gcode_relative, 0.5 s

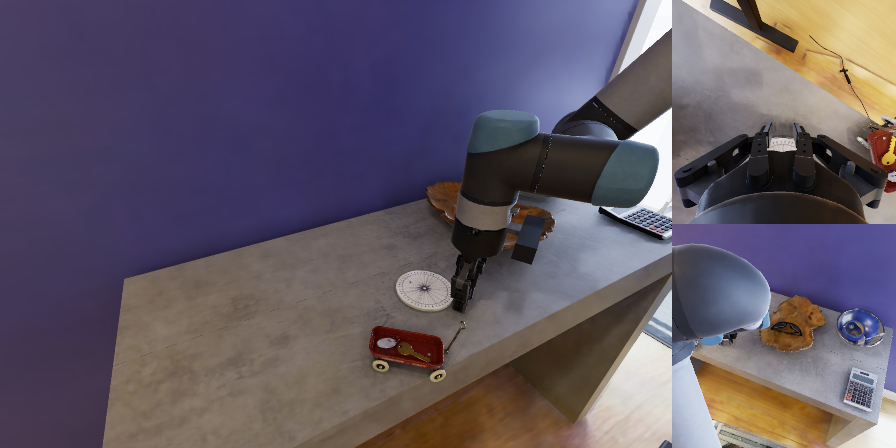R 395 377 24, 0 0 -100, -42 91 0, 32. Camera 143 768 427, 74 -42 -52, -51 -86 -3

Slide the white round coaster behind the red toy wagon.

G91 G1 X33.6 Y15.8 Z-0.4 A0.0 B0.0 C0.0 S31.8
